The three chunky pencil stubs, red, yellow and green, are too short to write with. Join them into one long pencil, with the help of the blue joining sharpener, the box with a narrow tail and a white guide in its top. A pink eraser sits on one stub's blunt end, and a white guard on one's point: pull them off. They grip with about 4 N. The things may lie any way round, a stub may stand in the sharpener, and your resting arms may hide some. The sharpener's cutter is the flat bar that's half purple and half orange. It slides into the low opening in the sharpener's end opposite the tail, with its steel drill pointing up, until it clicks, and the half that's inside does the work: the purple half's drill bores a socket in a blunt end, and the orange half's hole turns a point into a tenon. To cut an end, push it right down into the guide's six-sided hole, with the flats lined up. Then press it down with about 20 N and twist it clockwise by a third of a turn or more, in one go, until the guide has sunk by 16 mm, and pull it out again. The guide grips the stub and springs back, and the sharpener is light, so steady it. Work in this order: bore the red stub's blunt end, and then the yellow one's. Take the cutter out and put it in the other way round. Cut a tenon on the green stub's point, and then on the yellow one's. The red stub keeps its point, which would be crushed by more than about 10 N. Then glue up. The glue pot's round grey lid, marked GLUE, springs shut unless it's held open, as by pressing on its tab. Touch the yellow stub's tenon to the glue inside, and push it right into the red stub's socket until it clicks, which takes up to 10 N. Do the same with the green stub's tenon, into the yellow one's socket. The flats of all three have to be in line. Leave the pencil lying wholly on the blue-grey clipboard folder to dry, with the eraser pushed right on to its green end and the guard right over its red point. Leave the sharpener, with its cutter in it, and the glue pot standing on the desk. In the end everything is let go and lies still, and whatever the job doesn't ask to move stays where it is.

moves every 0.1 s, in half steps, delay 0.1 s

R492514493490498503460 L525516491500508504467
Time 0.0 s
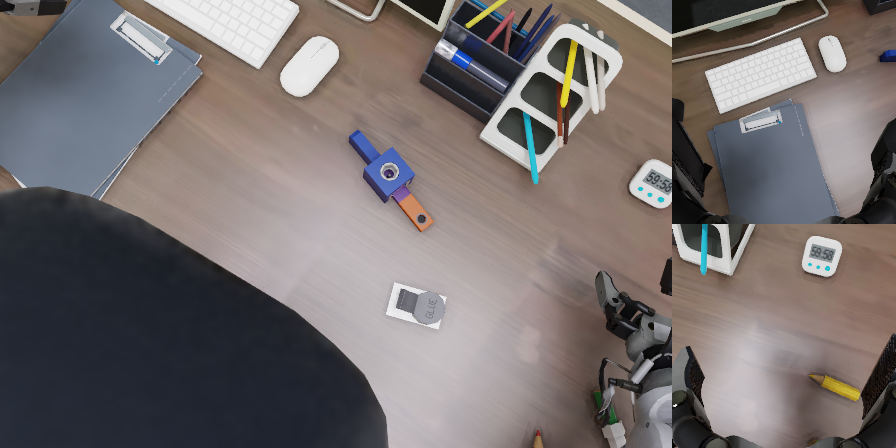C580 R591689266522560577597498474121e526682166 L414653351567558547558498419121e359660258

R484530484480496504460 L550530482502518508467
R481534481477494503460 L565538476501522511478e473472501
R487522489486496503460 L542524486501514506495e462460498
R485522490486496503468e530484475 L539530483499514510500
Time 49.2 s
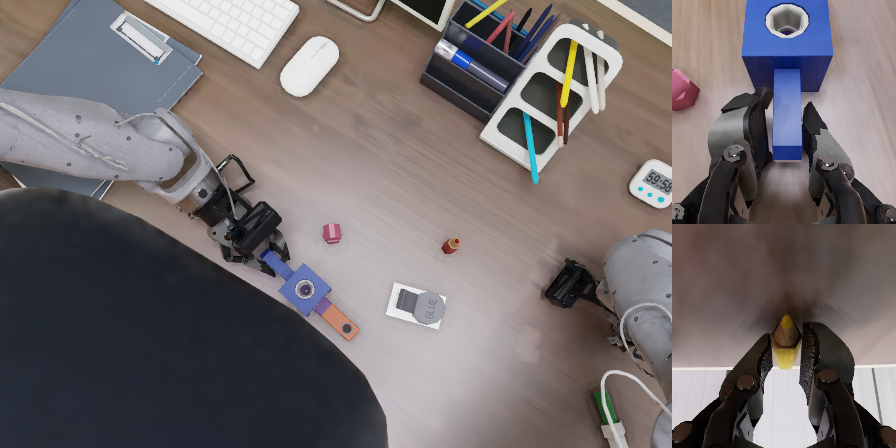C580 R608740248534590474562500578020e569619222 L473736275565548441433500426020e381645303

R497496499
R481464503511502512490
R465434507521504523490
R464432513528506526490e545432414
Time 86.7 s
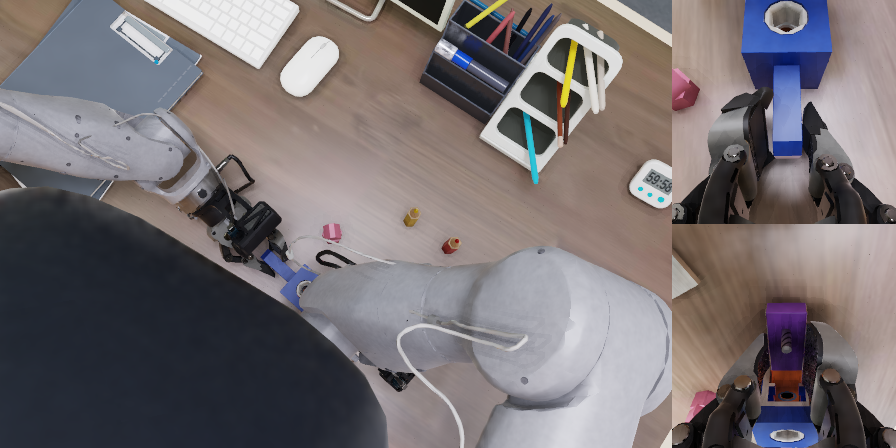C580 R497738254501600499433500426025e535606249 L473736275565548441433500426020e381645303

R500500500500500500490
R500500500
L503498496
hold
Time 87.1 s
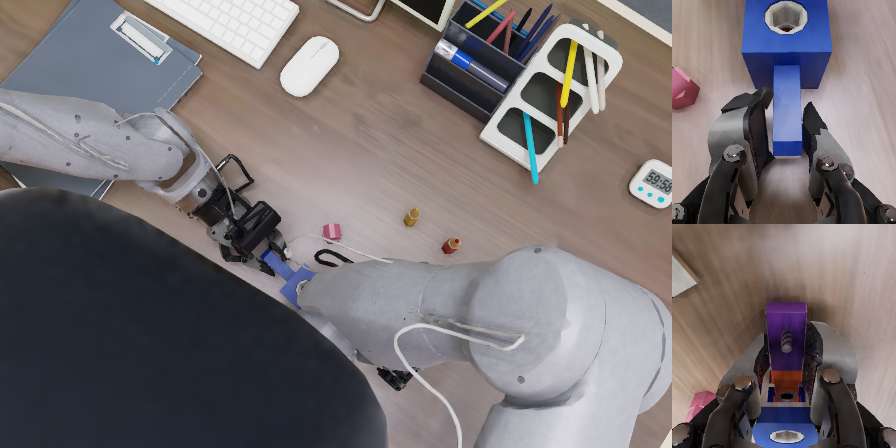C580 R497738254502600499433500426025e534606249 L473736275565548441433500426020e381645303

hold
R497500504500500500521
R497500504500500500521
R499500503500500500519
R501500497500500500505
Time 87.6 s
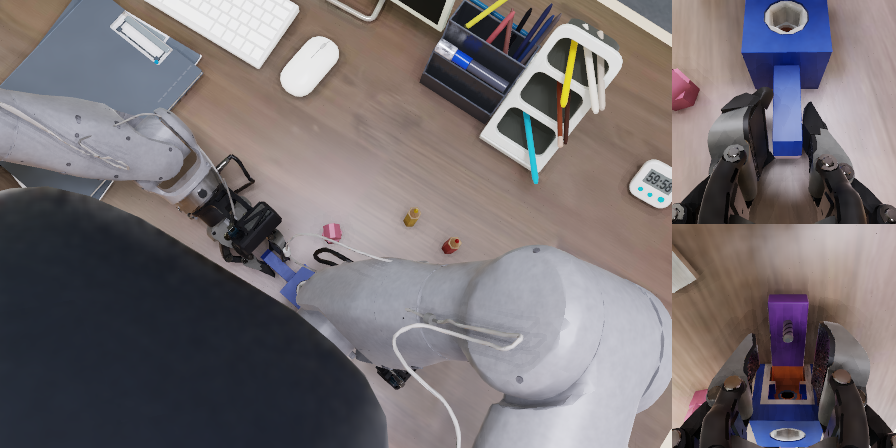C580 R497738254502600499433500426043e534606249 L473736275565548441433500426020e381645303

hold
hold
hold
hold
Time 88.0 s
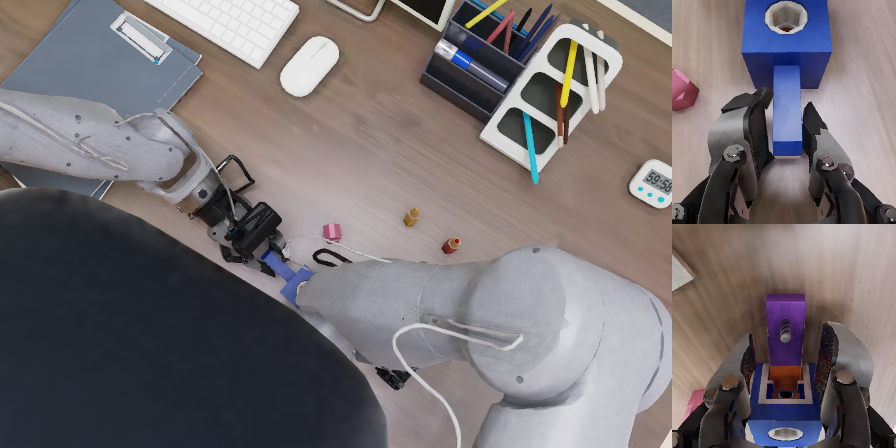C580 R496738254501600499433500425046e535604248 L473736275565548441433500426020e381645303

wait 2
R503454501
R504408500
R525394500499510498500
R549402494497518495500
R565440490496522493500
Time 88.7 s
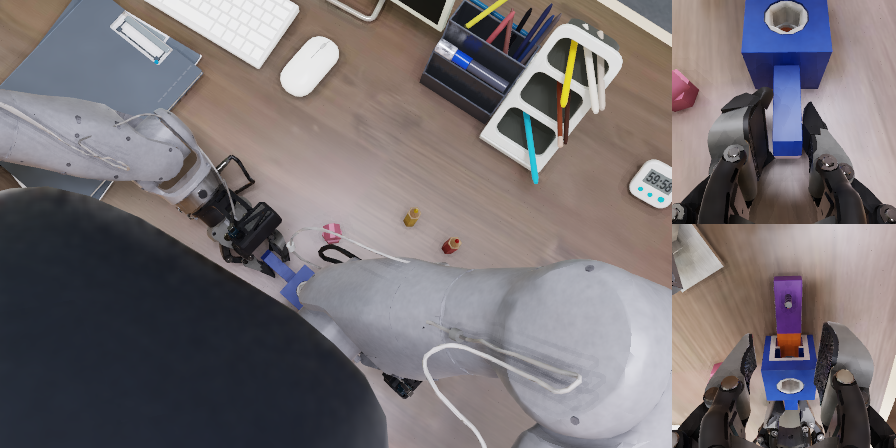C580 R500723252503600497430500429045e538593244 L473736275565548441433500426020e381645303

R569470490498524492500
R570490482496526493500
R572496481494526494500e543494470
R574500481494526494500
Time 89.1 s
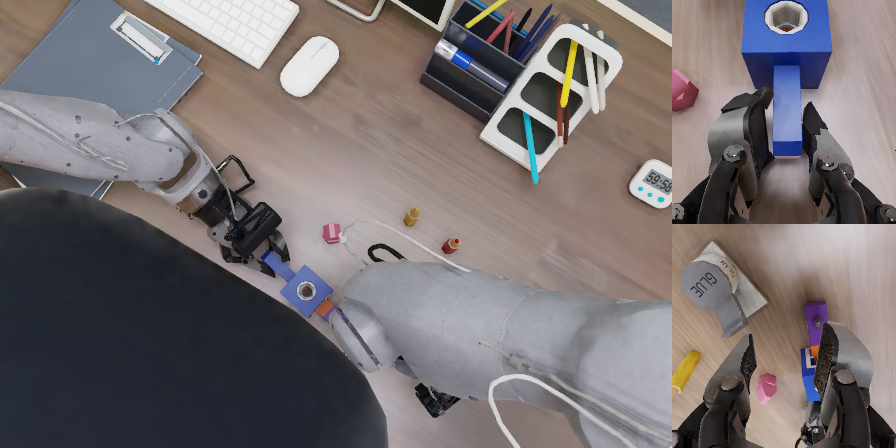C580 R513717249507600493419502441046e546586238 L473736275565548441433500426020e381645303

R573502483495526491500
R573504483495526491500
R575504482495528491500
R575504482496528493500
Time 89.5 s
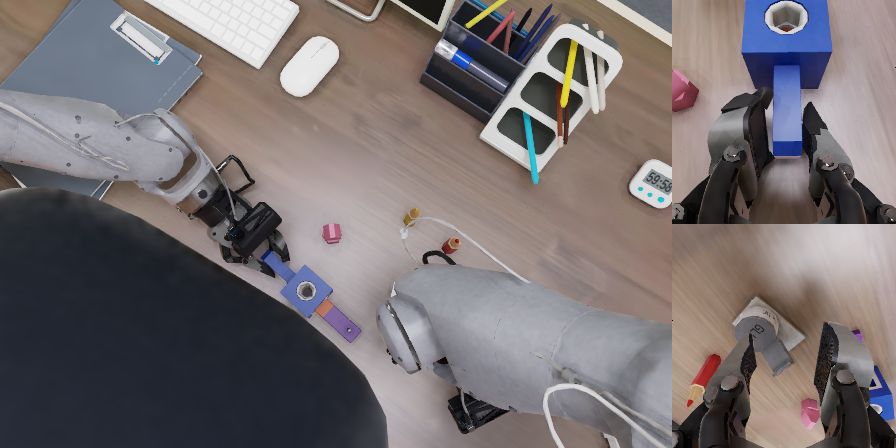C580 R527717245511599488410504456046e552585233 L473736275565548441433500426020e381645303

R573504483496526493500
R573504483493526492500
R572504481493526492500
R544502492503554489500
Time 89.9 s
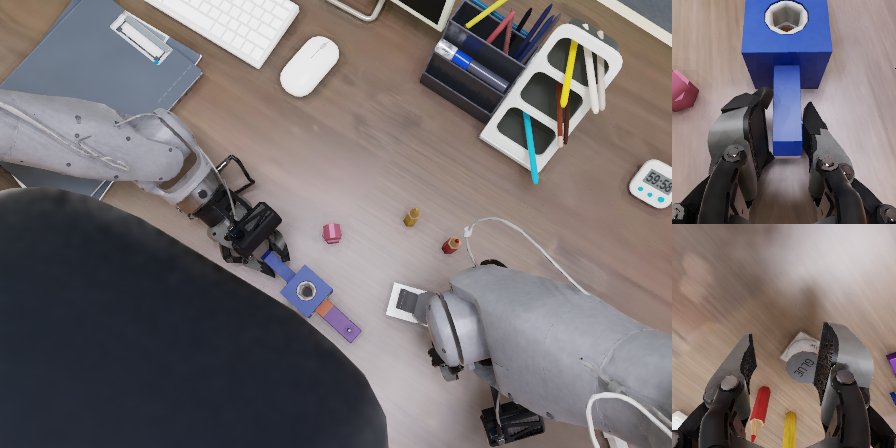C580 R542718241513597482404508473046e558586228 L473736275565548441433500426020e381645303

R515500499511584483500
R496500502514592483500
R491502500515590485500
R491502500515592485500
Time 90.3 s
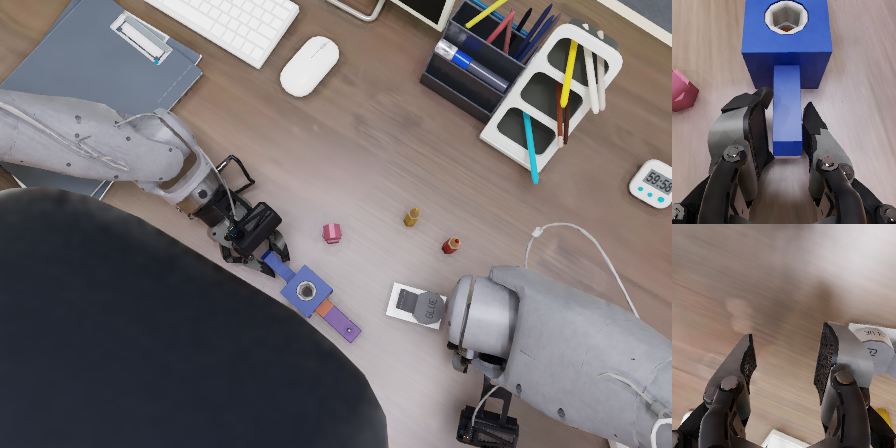C580 R547718241516597481407521530046e566590221 L473736275565548441433500426020e381645303

R489504497513592486500e536546462
R490504499514594488500e513520486
R501500502514600479500
R504500500514610476500
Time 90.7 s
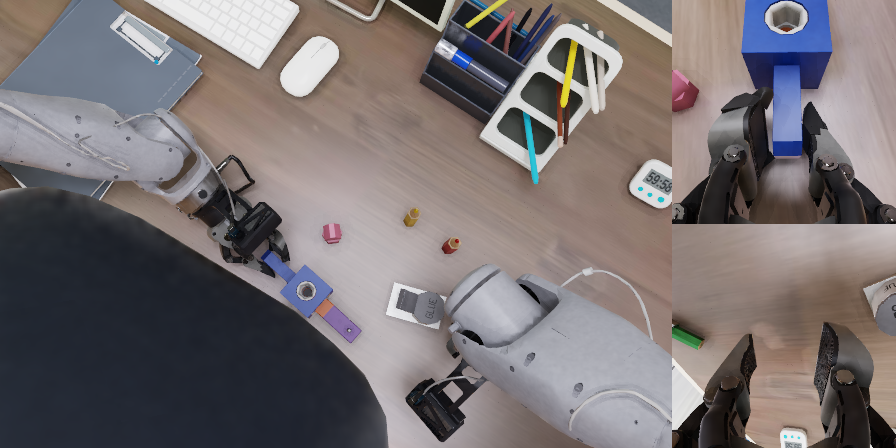C580 R544718241513597481441523578046e573598214 L473736275565548441433500426020e381645303

R507498496513620474500e490488515
R511498492512622471500e494492510
R514496492511618469500
R508498493510606476500
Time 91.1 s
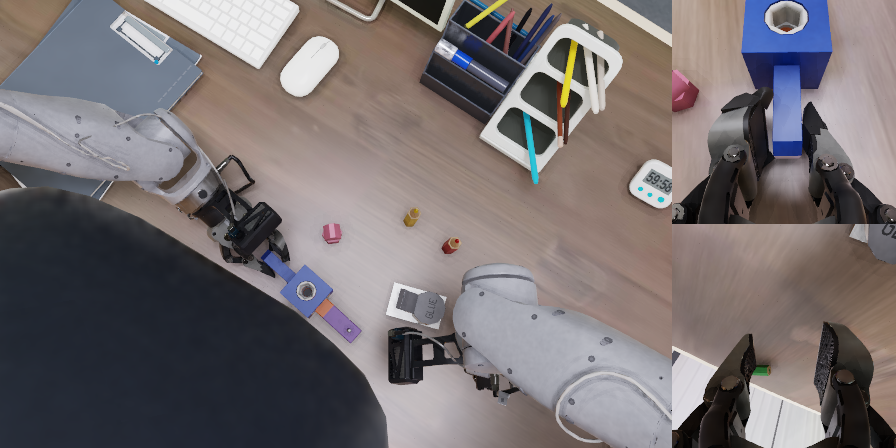C580 R544718241513597481513517598046e572598215 L473736275565548441433500426020e381645303

R502500499512594480500
R528502494506564485500e522526465
R555504484498536492500e525522457
R569506481494528494500
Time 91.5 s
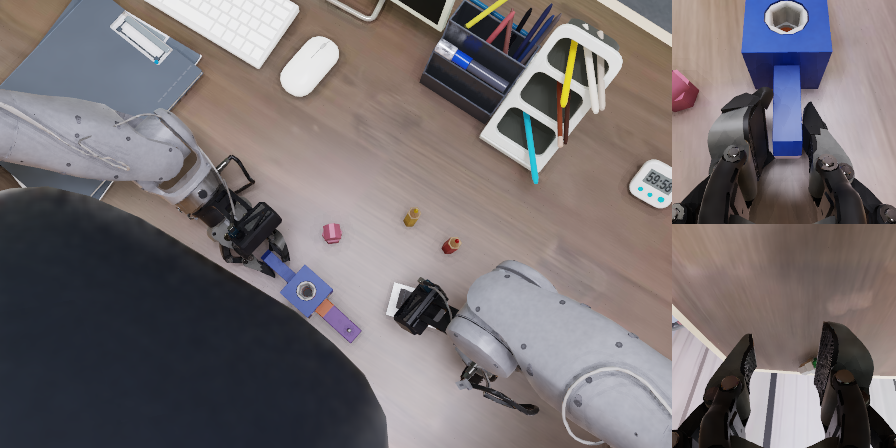C580 R548718239515597479565507576046e574600212 L473736275565548441433500426020e381645303

R572504481494526494500
R575504482495526491500
R575504482495526491500
R574504481495526491500e514516467
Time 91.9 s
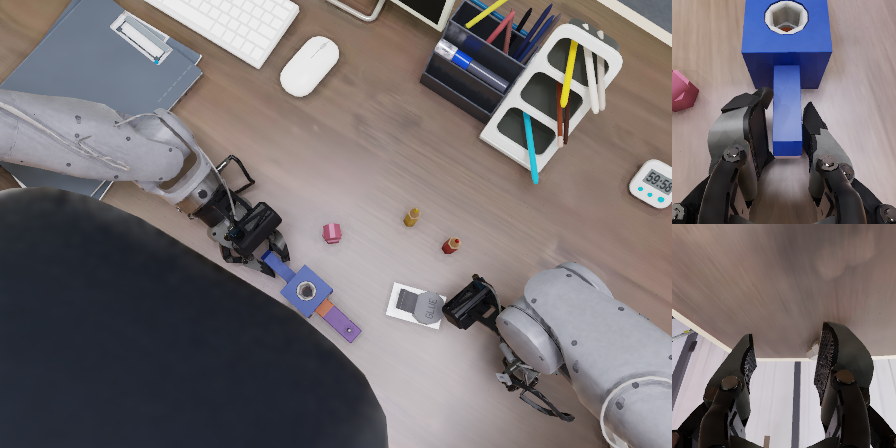C580 R562719235515595472578506563046e577602205 L473736275565548441433500426020e381645303

R576504481495528491500e513518466
R569506481496528493500
R570506482496526493500
R569506481494526494500
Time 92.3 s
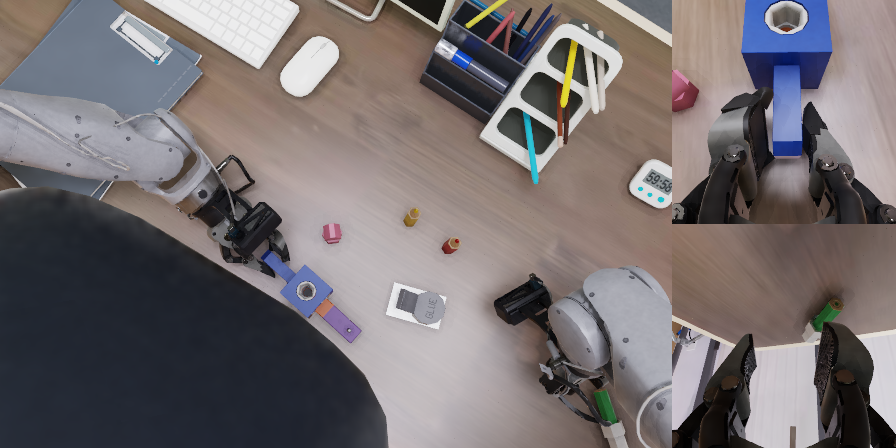C580 R576720232514593466588504547046e579604200 L473736275565548441433500426020e381645303

R565506481494524494500
R545506487497516495500
R530516488498510496500
R522524490496508497500
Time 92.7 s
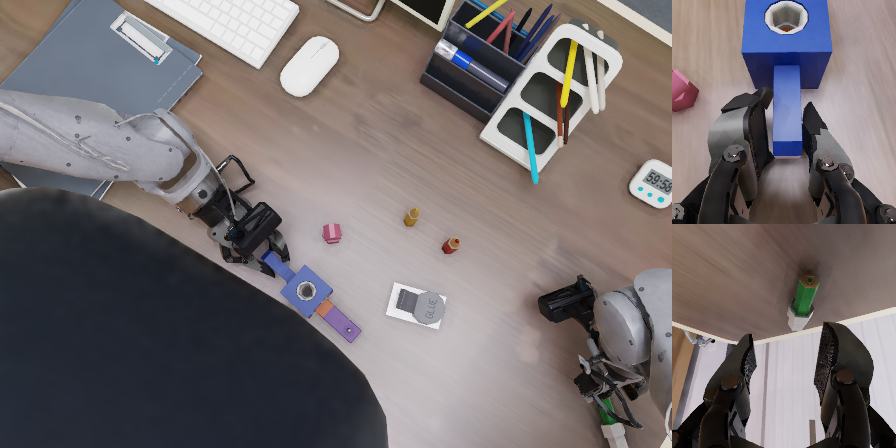C580 R587721229513592462594501535046e580606199 L473736275565548441433500426020e381645303

R519526492496508497500
R513522495499506498500
R512516496499504498500
R510512497
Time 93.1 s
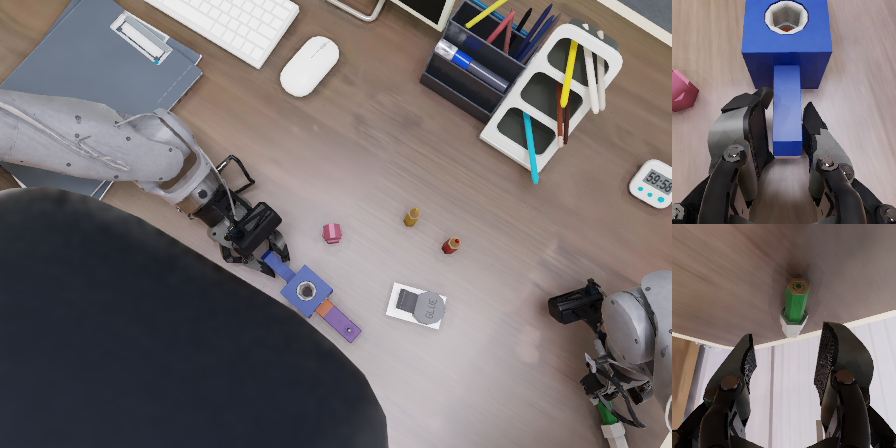C580 R590725228512591460595500531046e579609200 L473735275565548441433500426020e381645303

R509512500499504498500
R508512498
R509512500500504500500
R507510501
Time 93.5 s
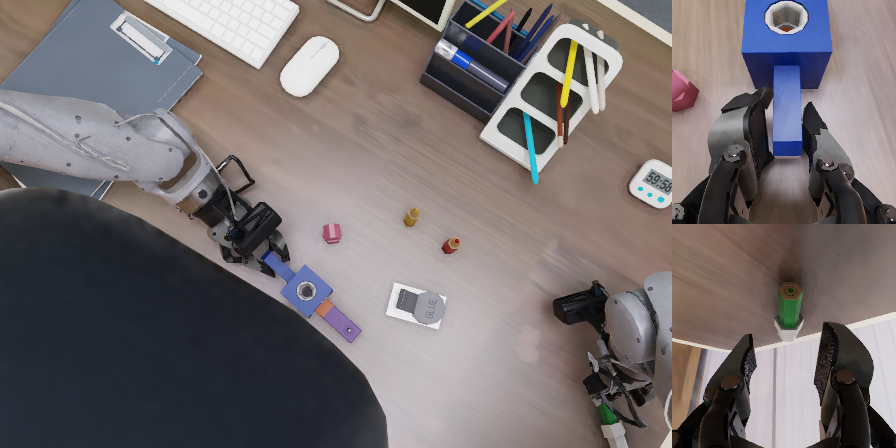C580 R592727227512591460596500528046e579611201 L473735275565548441433500426020e381645303

R504506500
hold
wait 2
R502516495499502498500
R505530488499504498500
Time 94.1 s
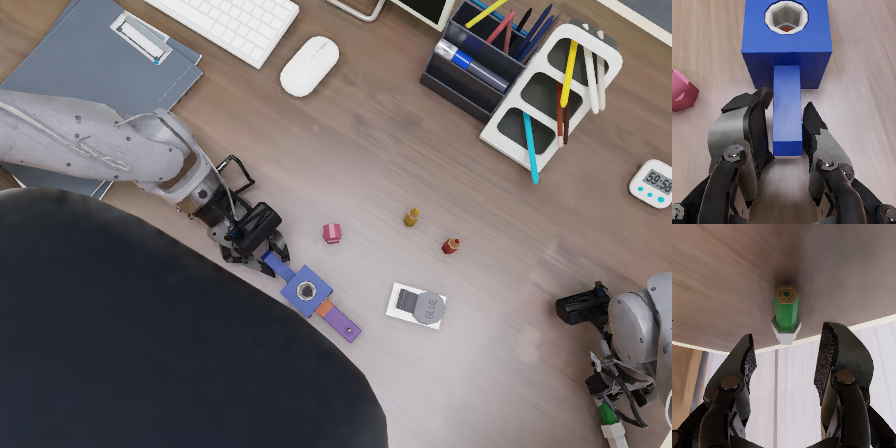C580 R593729227512591460596500527046e579612202 L473735275565548441433500426020e381645303

R504538482
R506538481
R505540479
R506540478
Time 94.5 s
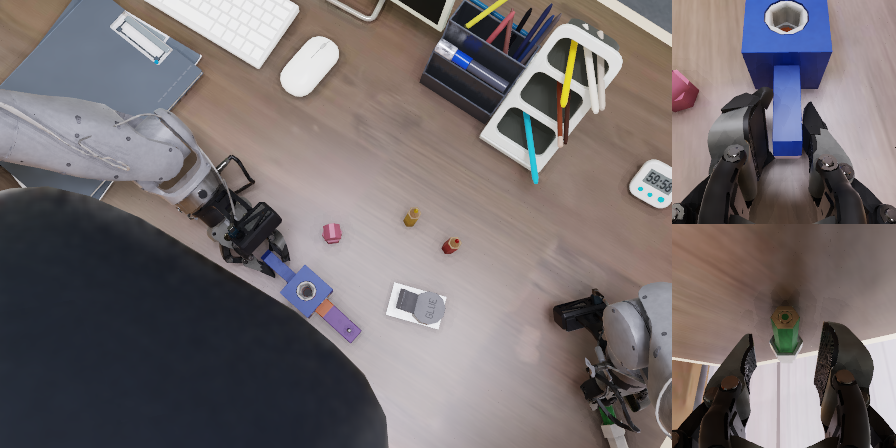C580 R594736224511591460597499526046e579616202 L473735275565548441433500426020e381645303

R503524485498500501460
R501508493498500501460
R500500500500500500466
R500500500500500500479
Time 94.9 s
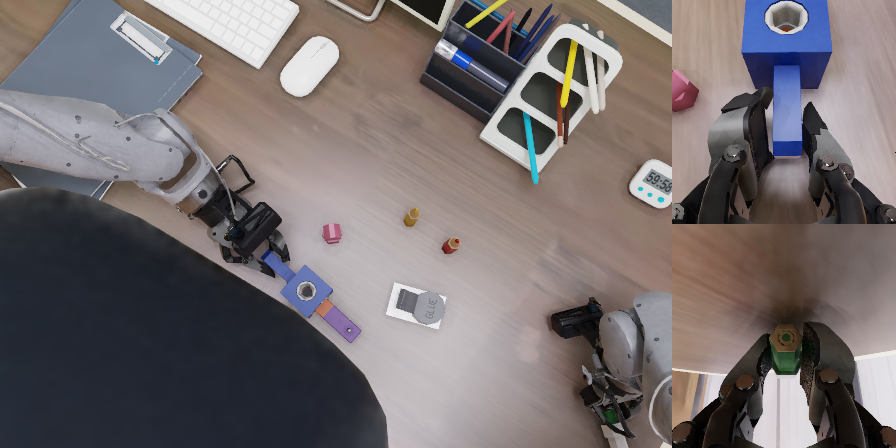C580 R594740222511591459597500526021e579618203 L473735275565548441433500426020e381645303

R500500500500500500479
R500500500499500498479
R500498500
R499496503
R498468513
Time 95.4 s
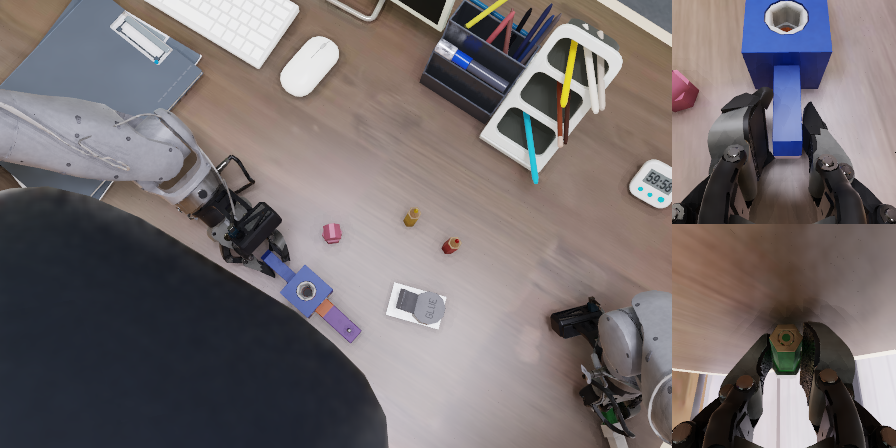C580 R594740222511590459597500526021e579618203 L473735275565548441433500426020e381645303

R495442523
R495430532503500501490e509468475
R482438537507494505490e508472473 L500500500500500500527
R466446541511490508490 L500500500500500500527
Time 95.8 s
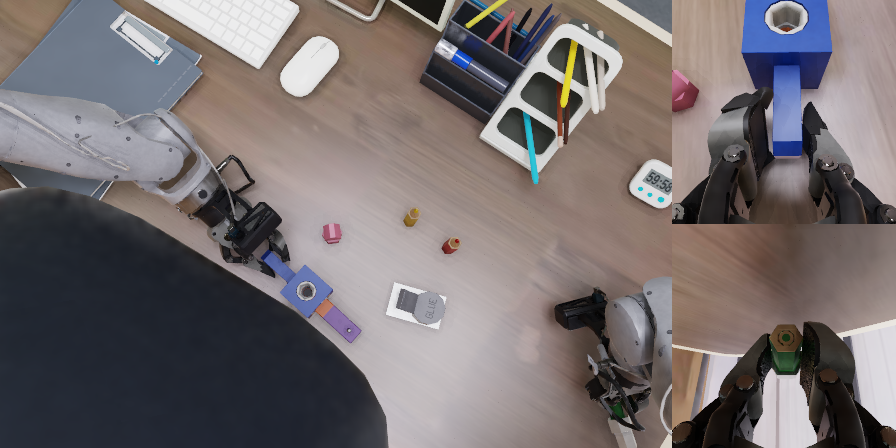C580 R592730226511590459596500527021e579613201 L473735275565548441433500426021e380645303

R460452540511488508490 L500502500500500500523
R457462542512486509490 L493474508498500501506
R451472540513484511490 L484446516
R445476541513482511490 L482430526
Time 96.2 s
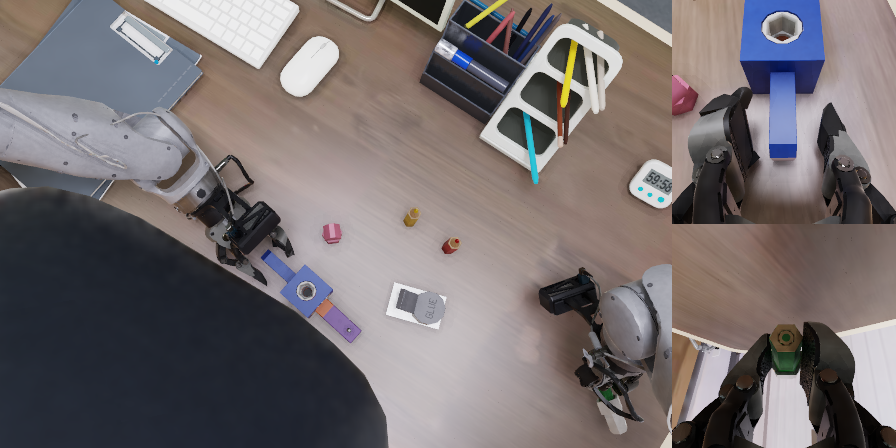C580 R584721233509594466593504536021e580608197 L472732275565547440433498426045e379643303

R464484526508488507490 L489454517
R463482529508488507490 L494464515494494506500
R451480536512484509490 L495462516484490513500
R443476542516480512490 L498458522482490512500
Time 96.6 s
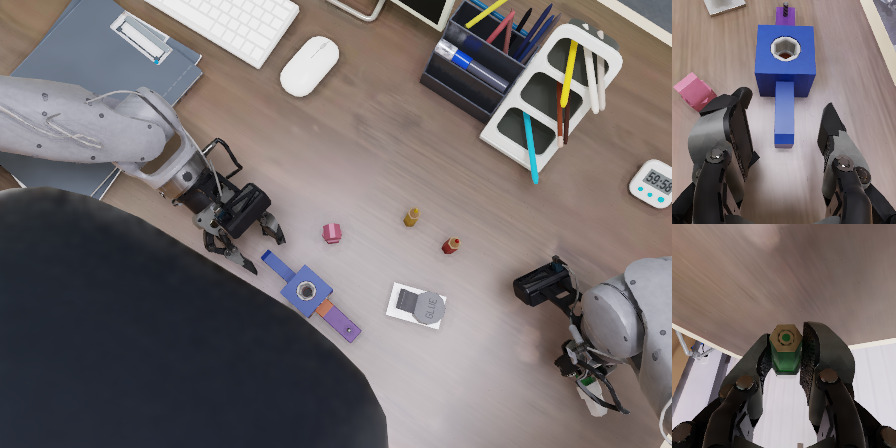C580 R575718239506596473589507545021e580606197 L470722277565546440435493424045e374637303

R442476540514480513490 L502466520482490512500
R443476542513482511490 L502476517481490515500
R443476542513482511490e502508495 L503480514483490514500
R442476540513480511490e502510495 L504484516483490514500
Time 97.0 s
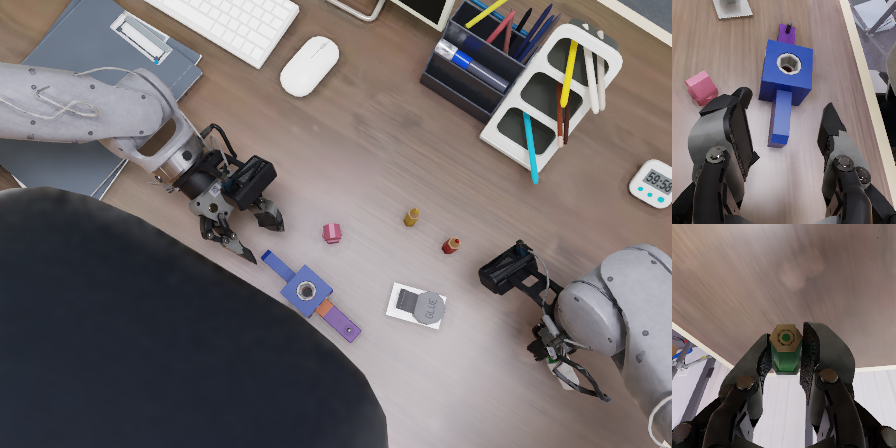C580 R564714247500599483581510558021e580605197 L470715280565543438442475422045e373634304

R440478540514482513490 L501486515481490515500
R441480539514482513490 L503490514483490514500
R465488524510444510490 L505490513478488519500
R489494508509406509490 L505486513473486521500
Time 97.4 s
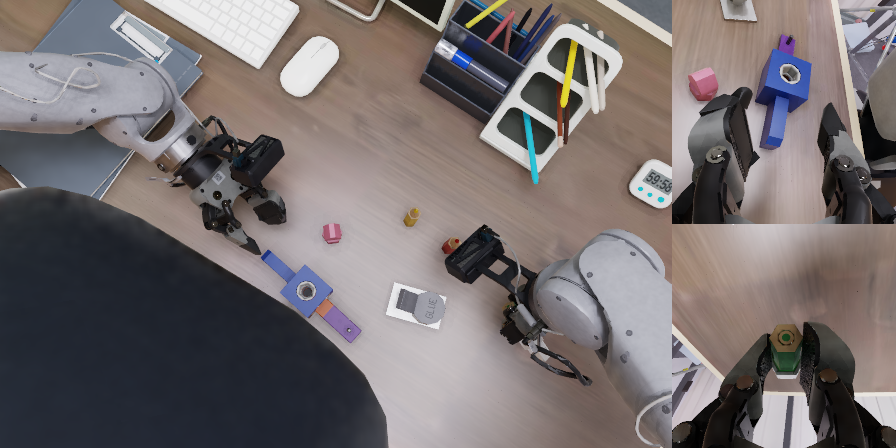C580 R553710254494599491568511572021e580606197 L471712282566541437452458423045e374633305

R500498500507394508490e504520486 L506486515470486521500
R502498499507394508490e507534480 L506488515471486522500
R496502500507396510490 L507490517473486521505
R496502497506396511490 L509488516473486521500
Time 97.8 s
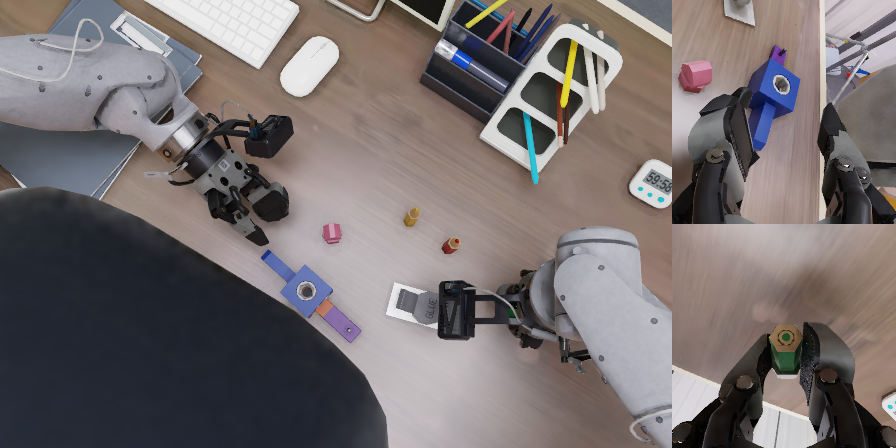C580 R553710255494600493501507600021e580607196 L473708284567536435468436430046e376631307

R505496493506378506490e473410551 L508488514471486522500
R508494486504360507490e466408555 L509488516471488522500
R509494479501344506490e460410556 L508488519470488521500
R514494467499332503490e459418554 L510488519470486521500
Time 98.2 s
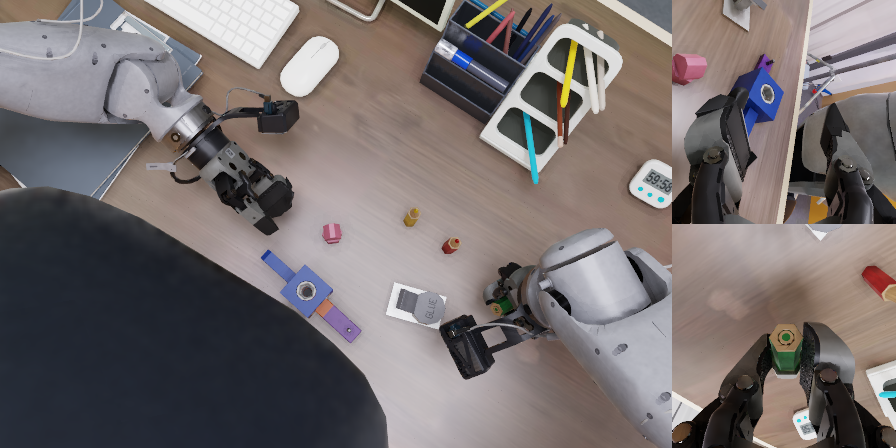C580 R551710259491600499449496586021e578598201 L476705287568532434485418445050e379629310

R494486476499364503490e467438540 L507490517475488521500
R473478492502406504490e476460527 L508490514477492517500e502508499
R459476517507462505490 L508492514480492513500e500514496
R447478536512482509490 L511490517480490513500
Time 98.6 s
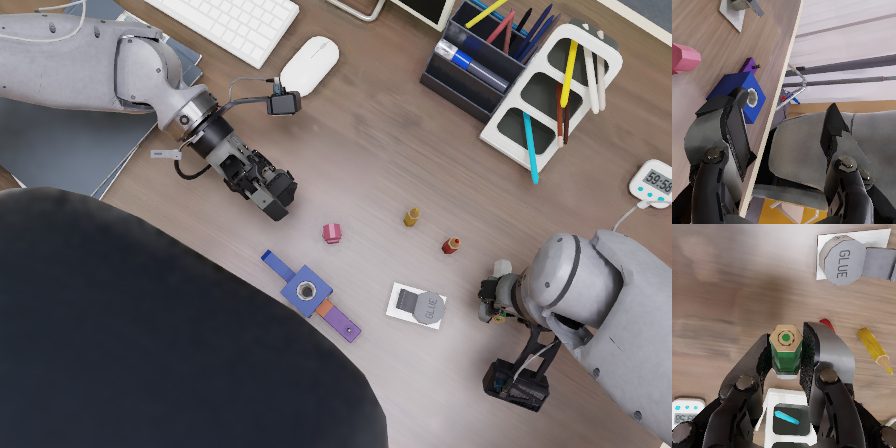C580 R547708259489599496406491531021e573589208 L478702290570529434500408460050e382628311

R441476541514480513490 L509490516478492514500
R444478539513480511490 L509490516482494512500
R443480538513482511490 L510492518480494513500
R440480540514480513490 L512490518478492514500e505512497
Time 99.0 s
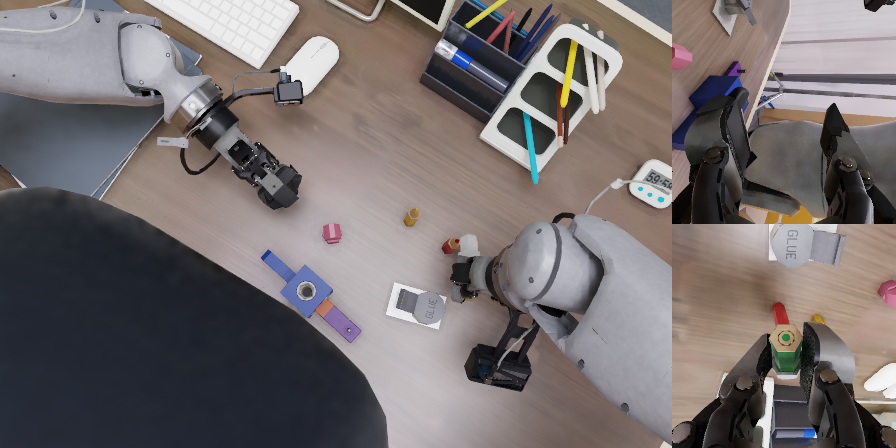C580 R537703266482598503403481518021e572589210 L480699293571525434511404476050e383629311

R442480536513482511490 L512490518480492513500e503514496
R445480537513482511490 L513486520479492511500
R440478540514480513490 L517486523477492512500
R446480538513482511490 L516488521479494511500
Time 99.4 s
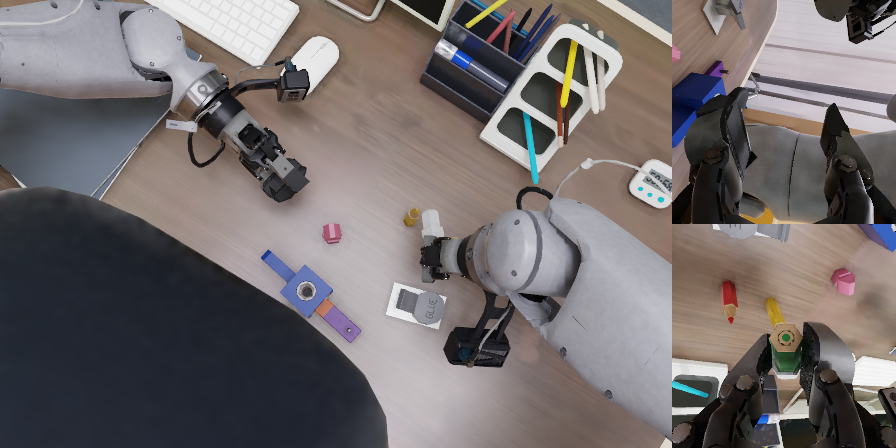C580 R525699274472596509404472503021e570589213 L483696296573521435521403492050e385631311

R443480538513482511490 L518486524478494510500
R443480538513482511490 L520484528478494510500
R447480536512484509490 L520486528480494509500
R467488523507490505490e499514510 L511492517487498505500
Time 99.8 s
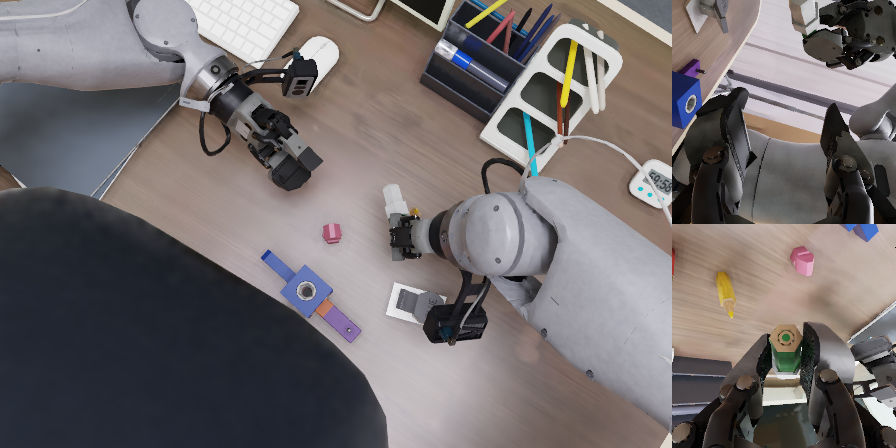C580 R514695281464592514407465489021e569590216 L487693301574516435529405510050e388632312

R473490517506492506490e500516509 L509494516491498505500
R473492517507492508490 L509494513489498506500
R474490519506492506490 L510494515490498503500
R476492515505492504490 L509494513492498502500
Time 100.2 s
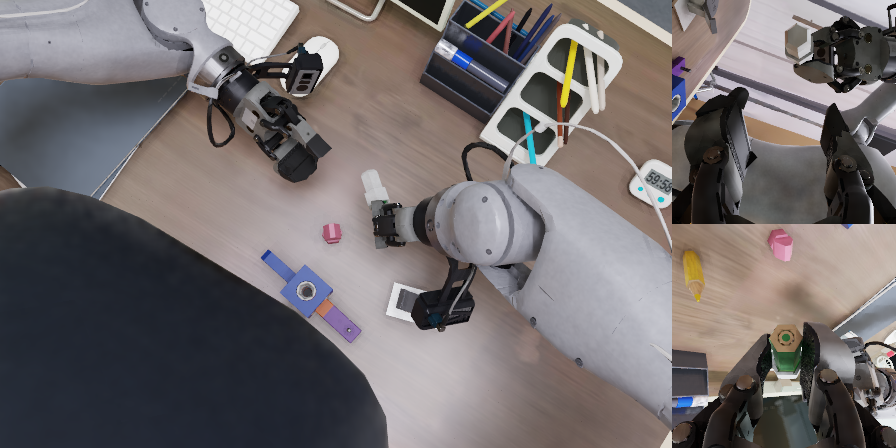C580 R509693285459590515409462481021e568592218 L489691303575513435532407518050e391633312

R480492513505494504490 L506496511493498504500
R485494510504496503490 L502498508495498503500
R489496508504496503490 L502498508496500502500
R489496508 L503498505496500502500
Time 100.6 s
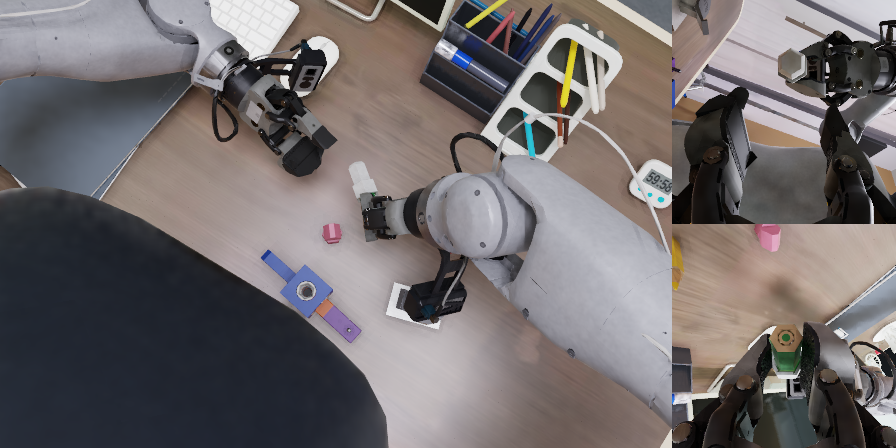C580 R505692287456589516411460477021e568593220 L490690305575511435533408523050e392634312

R489496508501496502490 L503498505496498502500
R488494507 L503498505496498502500
R488496507502496504490 L502498508496500502500
R493498504 L501498506
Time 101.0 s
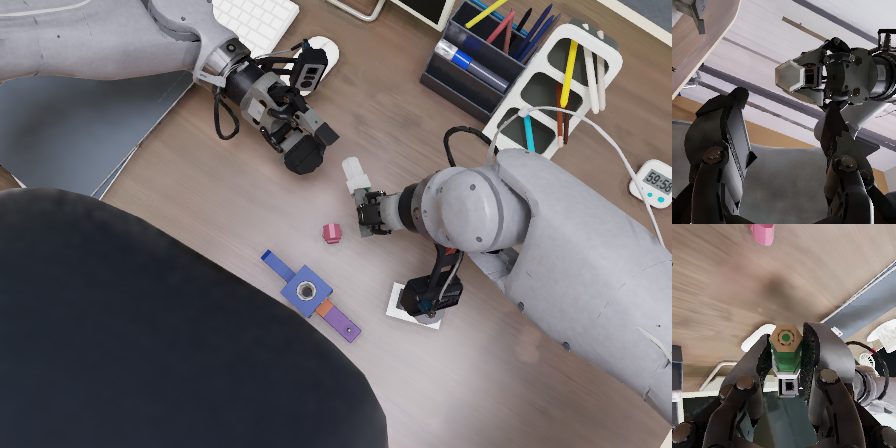C580 R504691288455588516412460475021e567593221 L491690306576510435534410526050e393634312

hold
hold
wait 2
L518502488497498499500
L538506473495498498500
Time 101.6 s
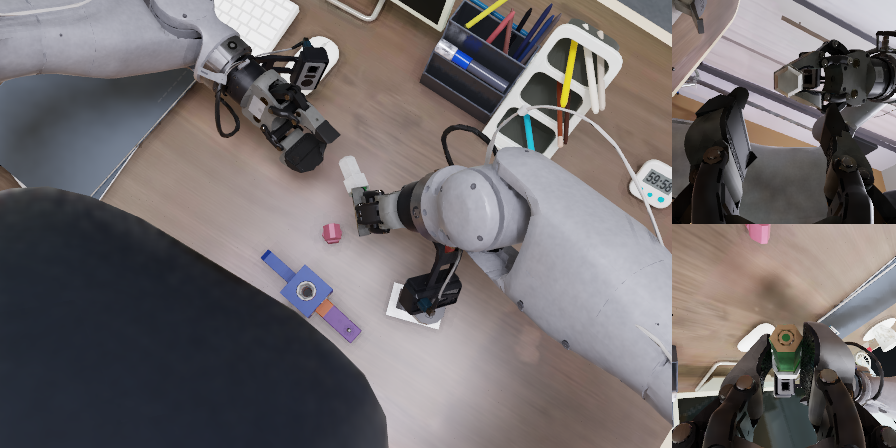C580 R503691288454588516413459474021e567593221 L492690306576510436534410526050e394634313

L546506459
L545506457
L526504472499500498460
L506504485499502498460
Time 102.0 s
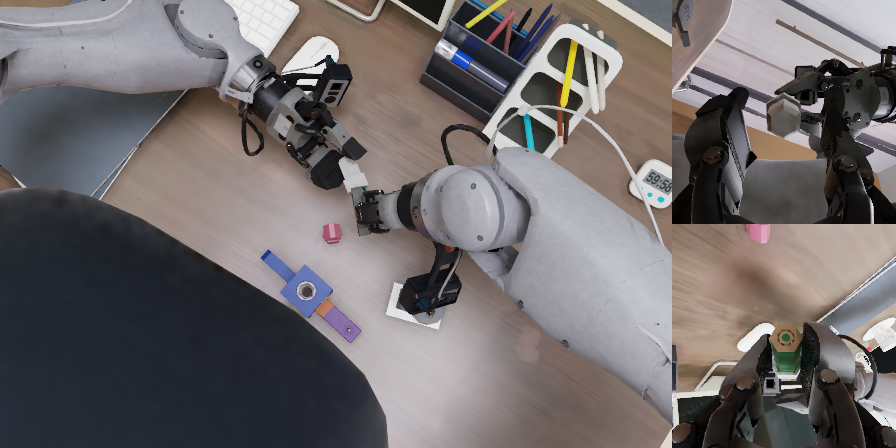C580 R503691288454587516413459474021e567593221 L500690300576508436533410528044e398636312

L497504499500500500462
L500500500500500500477
L500500500500500500477
L500500500500500500477
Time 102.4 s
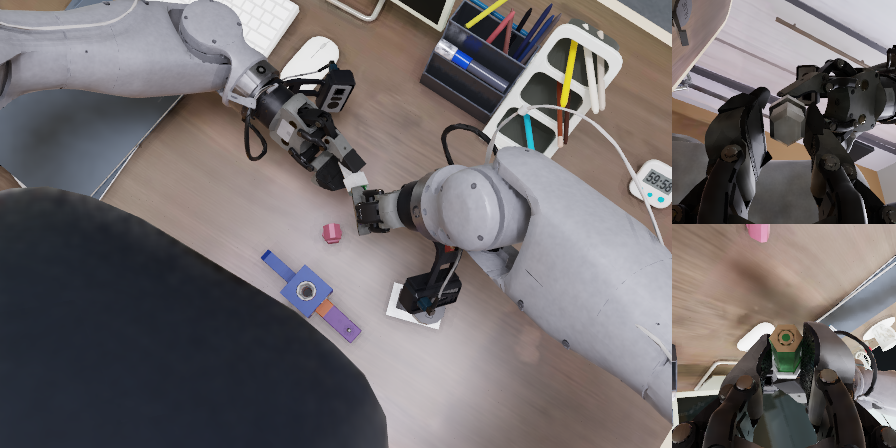C580 R503691289454587516413459474021e567593221 L500691299576508436533410529024e398637312

L498500501
hold
R500500500500500500526
R500500500500500500526
R500500500500500500521
R500500500500500500505
hold
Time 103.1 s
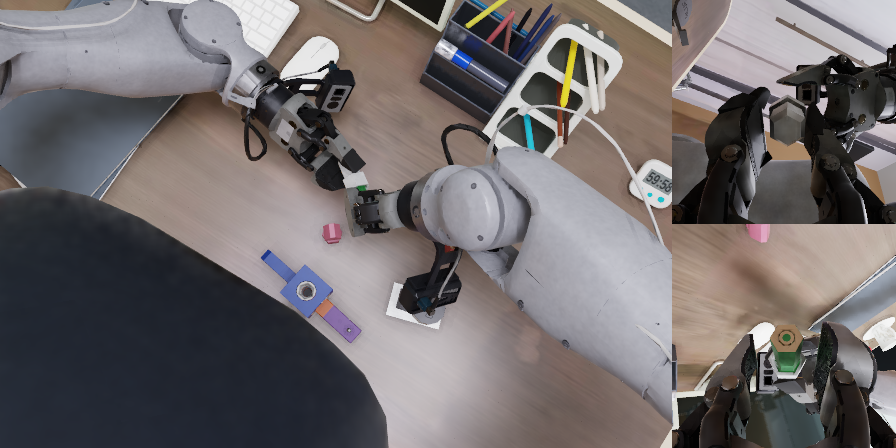C580 R503691289454587516413459474045e567593220 L500691299576508436533410529024e398637312

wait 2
R505494493508510507500
R509488484518520516500
R514488476519526519500
R514488479520526521500
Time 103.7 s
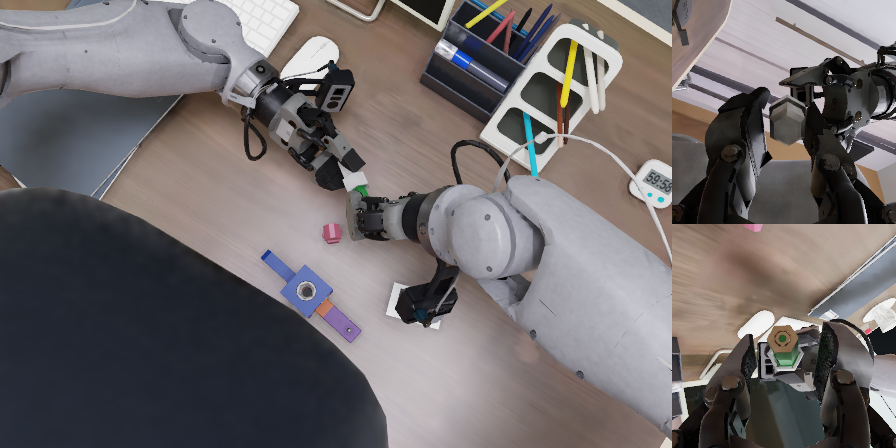C580 R503690287450582527414455477045e571595214 L500691299576508436533410529024e398637312

R511492483520526521500
R510496481520526521500
R508498482519524522500
R507500483519524522500
